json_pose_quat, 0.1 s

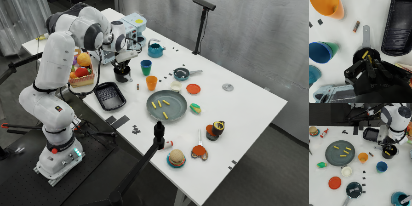R 619 167 90, -1 2 -100, -91 40 2, 10. Camera -273 -717 1110, 56 39 -74, 57 -82 0
{"arm": {"position": [0.619, 0.167, 0.090], "rotation": [0.001, 0.546, -0.838, -0.011], "gripper": 0.010}}

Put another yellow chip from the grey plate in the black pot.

{"arm": {"position": [0.627, 0.172, 0.071], "rotation": [0.002, 0.536, -0.845, -0.001], "gripper": 0.000}}
